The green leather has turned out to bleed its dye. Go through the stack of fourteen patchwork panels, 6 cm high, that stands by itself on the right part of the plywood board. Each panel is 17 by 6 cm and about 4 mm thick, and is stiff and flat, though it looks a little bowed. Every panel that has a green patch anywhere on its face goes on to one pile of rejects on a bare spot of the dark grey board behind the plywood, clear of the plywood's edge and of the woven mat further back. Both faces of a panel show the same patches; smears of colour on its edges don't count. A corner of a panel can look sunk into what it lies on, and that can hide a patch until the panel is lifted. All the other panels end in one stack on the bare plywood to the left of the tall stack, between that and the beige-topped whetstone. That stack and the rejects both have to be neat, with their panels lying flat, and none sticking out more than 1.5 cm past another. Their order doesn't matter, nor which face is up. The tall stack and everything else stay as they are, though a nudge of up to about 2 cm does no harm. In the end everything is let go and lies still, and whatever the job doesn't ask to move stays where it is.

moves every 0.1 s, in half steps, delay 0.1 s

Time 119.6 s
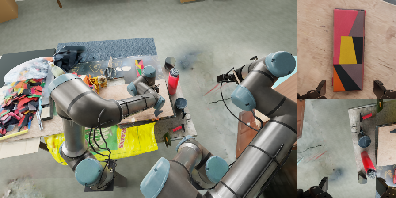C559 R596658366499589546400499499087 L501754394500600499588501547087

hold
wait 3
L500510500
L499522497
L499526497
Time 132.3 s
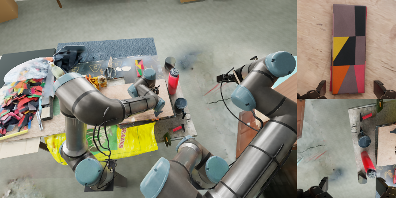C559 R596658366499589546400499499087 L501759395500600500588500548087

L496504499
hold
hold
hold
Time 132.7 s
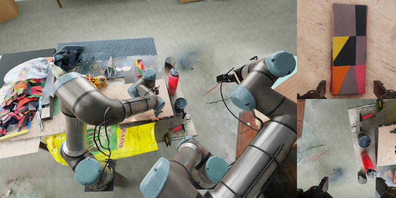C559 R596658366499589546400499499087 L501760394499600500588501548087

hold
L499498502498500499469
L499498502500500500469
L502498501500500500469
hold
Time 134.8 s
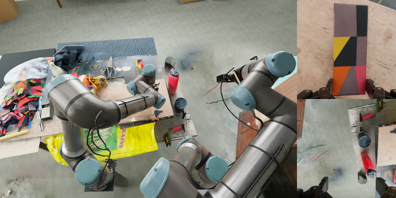C559 R596658366499589546400499499087 L501751395499600500588500548063

hold
L490484497500500500467
L479466493
L438432482
L398406469
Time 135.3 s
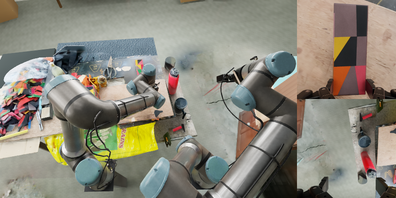C559 R596658366499589546400499499087 L500748394500600500588500548063

L360384459500506500490
L335370451500510500490
L318364446500512500490
L309362441498514499490
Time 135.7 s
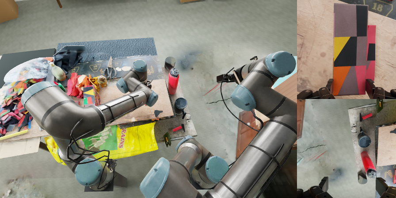C559 R596658366499589546400499499087 L483734390500600500589500546063

L300370438498514499490
L292378435498516499490
L285394431498516499490
L279408429500516500490
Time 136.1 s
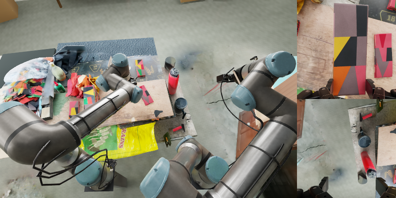C559 R596658366499589546400499499087 L459718383500600500592500540063

L273428427500516500490
L270444426500516500490
L266462425500516500490
L264478424500516500490
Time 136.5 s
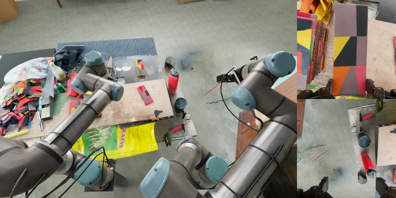C559 R596658366499589546400499499087 L432709375500600500594500534063

L262490423500516500490
L262498423500516500490
L265516422498516499490
L266534423498516499490
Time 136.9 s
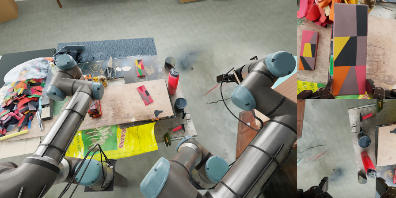C559 R596658366499589546400499499087 L403708366500600500596500527063

L287576429498516499490
L306616436500516500490
L352662450500512500490
L391696461500510500490
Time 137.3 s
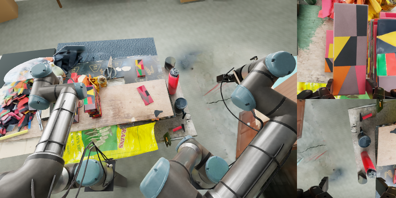C559 R596658366499589546400499499087 L378717359500600500598500521063

L433710474500506500490
L462714481
L481682488
L491650489
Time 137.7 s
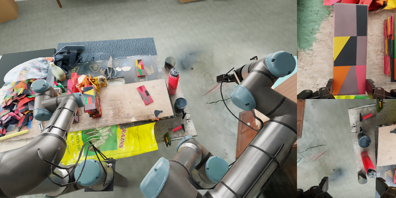C559 R596658366499589546400499499087 L370742356500600500598500518063

L497608491
L498576493
L499548496
L499530496
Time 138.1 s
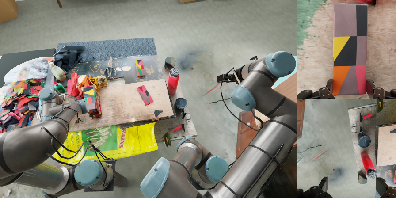C559 R596658366499589546400499499087 L370754356500600500598500518063

L499516496
L499510496
L499506497
L499504497
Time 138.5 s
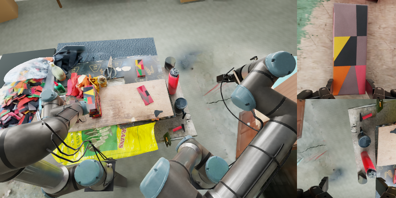C559 R596658366499589546400499499087 L370756356500600500598500518063

L499504497
hold
hold
hold
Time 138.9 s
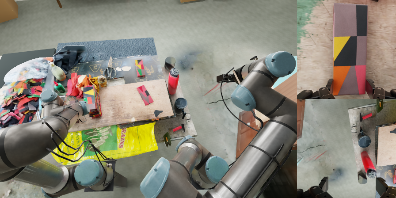C559 R596658366499589546400499499087 L370756355500600500598500518063

hold
hold
L502498501500500500525
L502496501500500500525
L502476501500500500525
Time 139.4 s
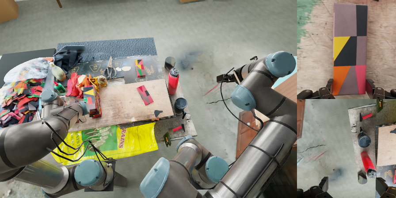C559 R596658366499589546400499499087 L370756355500600500598500518063

L502456501500500500525
L499404502500500500524
L499360502500500500508
L509316505500496500500
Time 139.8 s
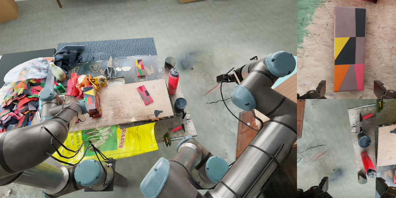C559 R596658366499589546400499499087 L370750355500600500598500518087

L517288506500492500500
L548280513500488500500
L577282521500486500500
L622314533500486500500
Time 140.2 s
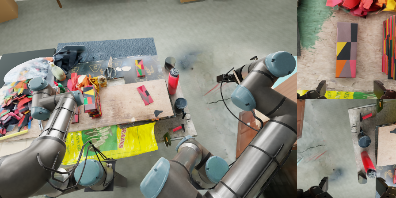C559 R596658366499589546400499499087 L373725357500600499598500522087

L658346545500486500500
L691394553500486500500
L712432560502486501500
L723470564502486501500
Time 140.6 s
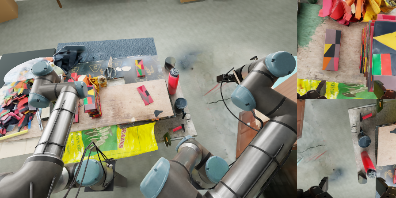C559 R596658366499589546400499499087 L392708362500600499596500528087

L731496566502486501500
L732520564500484500500
L731536566500484500500
L729556565500484500500
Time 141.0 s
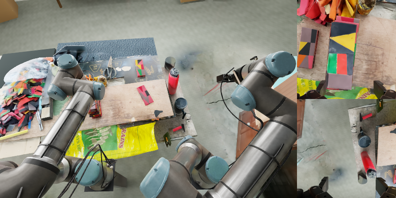C559 R596658366499589546400499499087 L419709370500600500594500534087

L727570565500486500500
L721586563500486500500
L718598560500486500500
L714608559500486500500
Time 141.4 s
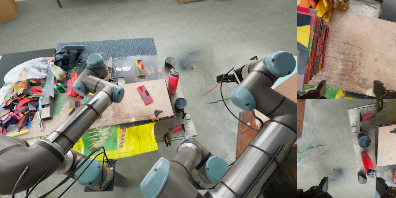C559 R596658366499589546400499499087 L446717378500600499592500539087

L711616557500484500500
L710620559500486500500
L708622559500486500500
L706624558500490500500
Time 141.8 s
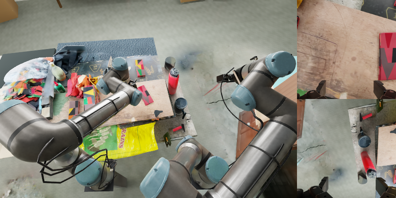C559 R596658366499589546400499499087 L470731385500600499589501545087

L704624557500494500500
L672620547
L641616537
L597596525
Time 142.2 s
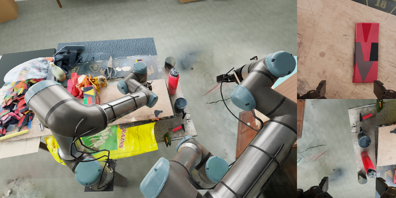C559 R596658366499589546400499499087 L493746392499600499588501547087

L562580516
L537558510
L522542505
L512526502
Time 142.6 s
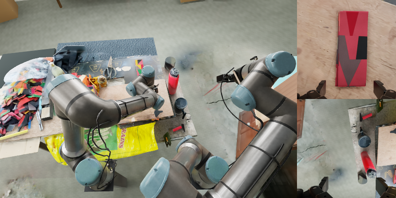C559 R596658366499589546400499499087 L500755394499600499588501547087

L508514501
L504508499
L504504499
hold
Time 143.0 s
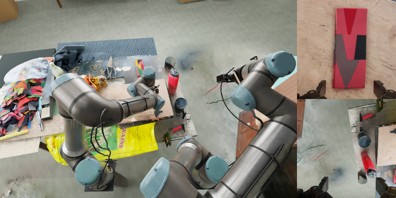C559 R596658366499589546400499499087 L500757394500600499588501547087

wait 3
L501510503
L499522504
L498526506
L498526506
L497522503
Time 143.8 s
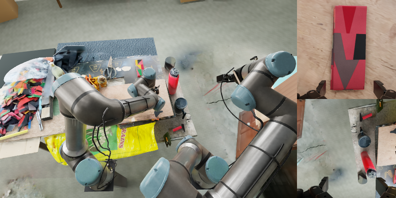C559 R596658366499589546400499499087 L501759394500600499588501547087

L497514503
L496510501
L496506501
L496502501
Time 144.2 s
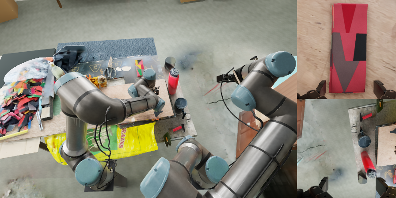C559 R596658366499589546400499499087 L501761394500600499588501547087

L496502501
hold
hold
hold
hold
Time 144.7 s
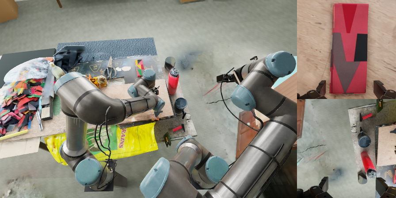C559 R596658366499589546400499499087 L501761395500600499588501547087

hold
L499500502502502501469
L499500502502502501469
L501498503502502501469
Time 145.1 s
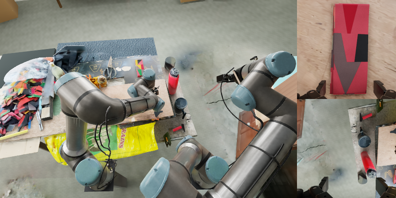C559 R596658366499589546400499499087 L500761395500600499588501547087

L502498501
L503498499500500500479
L503498499500500500493
L503486499501500498493
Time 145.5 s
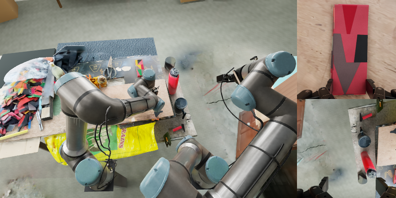C559 R596658366499589546400499499087 L500761395499600500588501547063

L503474499501500498493
L501458498
L501444498
L500448500
L502454501
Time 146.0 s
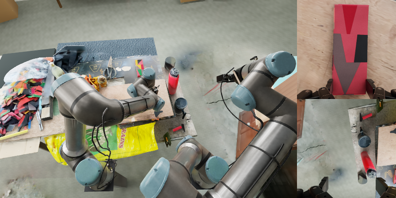C559 R596658366499589546400499499087 L500756395500600500588500547063

L502468501
L502480501
L502488501
L500494500
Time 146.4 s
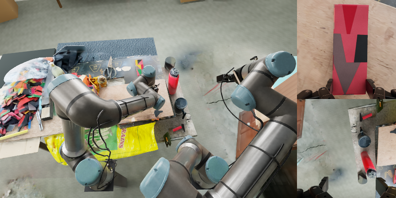C559 R596658366499589546400499499087 L501753394500600500588500547063

hold
hold
hold
hold
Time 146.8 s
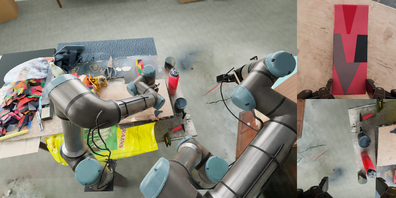C559 R596658366499589546400499499087 L501752394500600500588500547063

hold
L488484498500500500466
L477468495
L433440480
L391420467
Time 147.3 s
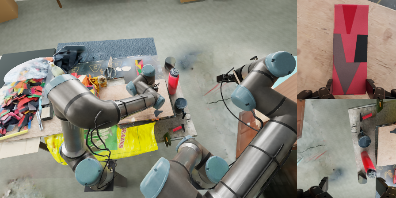C559 R596658366499589546400499499087 L499750394500600500588500547063

L351402454497506501490
L324392445497508501490
L307386440499512502490
L300384438500514500490
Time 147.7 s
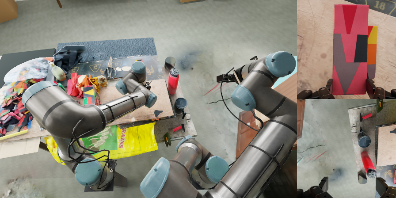C559 R596658366499589546400499499087 L481737389500600500589500545063

L294384436500514500490
L292384435500516500490
L289390432500516500490
L287394431499516502490
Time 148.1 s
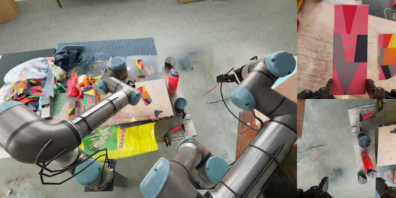C559 R596658366499589546400499499087 L457723382500600500592500539063

L282406428499516502490
L278418426499516502490
L273434427499516502490
L270446426500516500490
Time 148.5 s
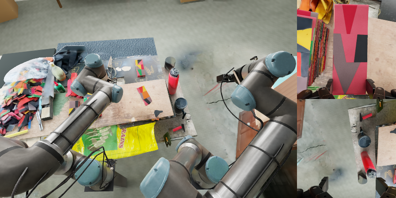C559 R596658366499589546400499499087 L431712374500600500594500533063

L268464425500516500490
L264476424498516499490
L268504423498516499490
L270526424498514499490
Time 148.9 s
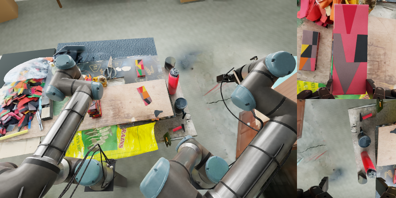C559 R596658366499589546400499499087 L402708366500600500596500527063

L291572431500514500490
L310616437500514500490
L356664451500514500490
L397698462500512500490
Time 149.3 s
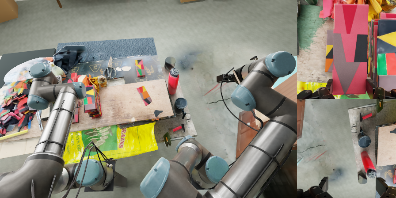C559 R596658366499589546400499499087 L378716359500600500598500521063

L437710475500508500490
L466712483
L483680488
L492648491
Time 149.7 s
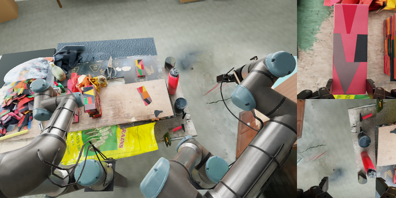C559 R596658366499589546400499499087 L370743356500600500598500518063

L498608493
L500576494
L499548496
L501528496
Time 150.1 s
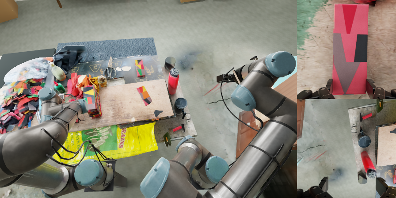C559 R596658366499589546400499499087 L370753356500600501598500518063

L501516498
L501510498
L501506498
L501504498
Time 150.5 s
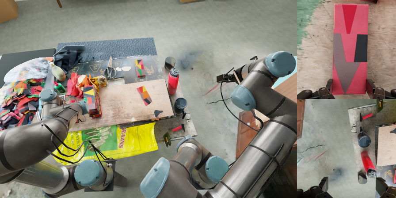C559 R596658366499589546400499499087 L370755356500600501598500518063

L501504498
hold
hold
hold
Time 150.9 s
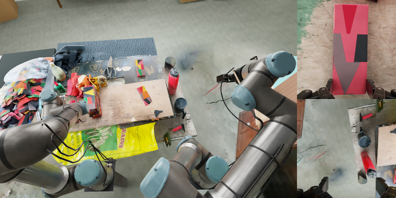C559 R596658366499589546400499499087 L370755355500600500598500518063

hold
L500498500500500500524
L500496500500500500524
L500476500500500500524
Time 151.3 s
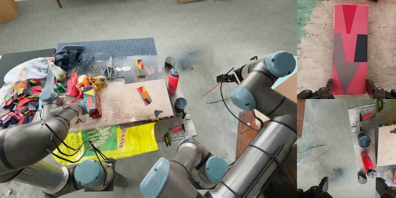C559 R596658366499589546400499499087 L370755355500600500598500518063

L500456500500500500524
L499404502500500500523
L499358502500498500507
L507316504500494500500
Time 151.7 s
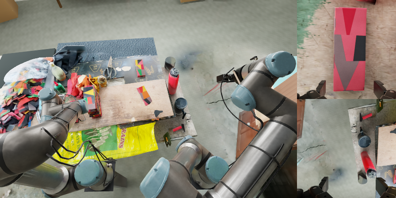C559 R596658366499589546400499499087 L370749355500600500598500518087

L515286505500492500500
L548280513500488500500
L577282521500486500500
L624314534500486500500
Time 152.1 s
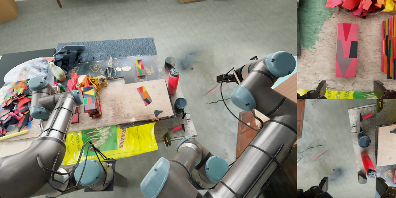C559 R596658366499589546400499499087 L373724357500600499598500521087

L660346543500486500500
L693396554500486500500
L714434560502486501500
L725472564502484501500
